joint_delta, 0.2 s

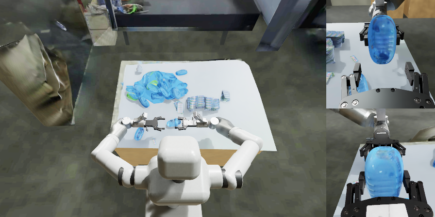R joints 64 41 -106 -71 80 -37 54, 412 -14 154, -1 100 0, 100 1 0, 59. L joints -43 44 72 -65 -66 -27 -71, 412 86 145, 1 -100 0, -100 -1 0, 69. Camera -152 45 1298, 51 3 -86, 3 -100 -2

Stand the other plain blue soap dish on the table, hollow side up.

R500500500500500500500489 L502481505493517502529501
